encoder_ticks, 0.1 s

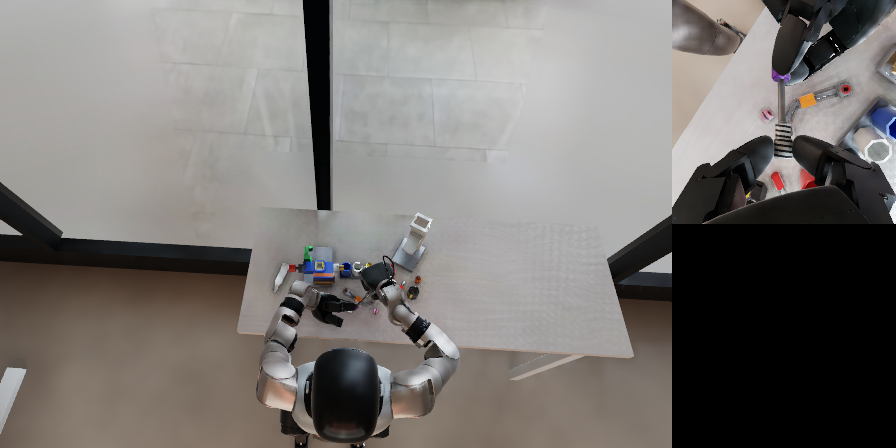R joints -37 -38 45 -10 -46 27 36, 306 -71 121, -12 3 -99, 78 62 -8, 14, tips -11 72 126, -11 94 124, -47 42 59. L joints -44 12 -25 43 -41 72 -22, 262 -23 91, -17 -95 25, 27 -29 -92, 14, tips 5 73 122, 6 94 129, 45 42 56. Camera -99 14 1254, 48 3 -88, 6 -100 1
1628,1616,2557,1930,1530,2356,2454,14,-11,72,126,-11,94,124,-47,42,59,1549,2189,1766,2533,1576,2869,1802,14,5,73,122,6,94,129,45,42,56

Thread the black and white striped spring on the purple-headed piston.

1632,1618,2565,1922,1525,2358,2458,0,-11,72,126,-11,95,124,-47,42,59,1549,2189,1766,2533,1576,2869,1802,0,5,73,122,6,94,129,45,42,56
